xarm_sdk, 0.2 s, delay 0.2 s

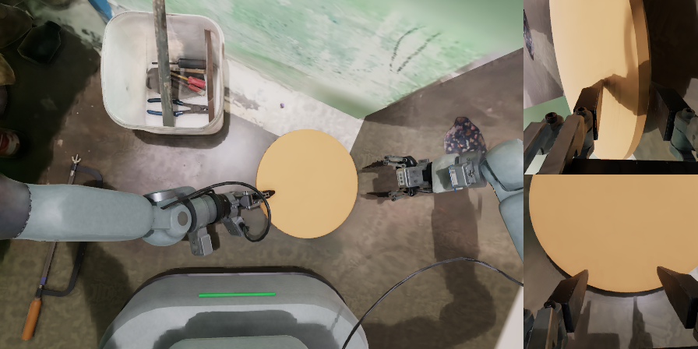R 278 -331 105, -11 63 -77, 99 17 0, 64. L 242 -74 69, 14 -74 -66, -12 65 -75, 38. Camera 296 1 879, -1 -8 -100, 1 -100 8
right.set_servo_cartesian([278.2, -330.8, 104.7, -179.8, -39.9, 99.8])
right.set_gripper_position(532)
left.set_servo_cartesian([242.3, -74.4, 68.6, -131.2, 0.2, -169.5])
left.set_gripper_position(315)

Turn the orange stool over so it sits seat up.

right.set_servo_cartesian([278.0, -330.7, 104.6, -179.8, -39.9, 99.8])
right.set_gripper_position(528)
left.set_servo_cartesian([239.8, -63.8, 45.1, -131.9, 0.2, -169.6])
left.set_gripper_position(0)
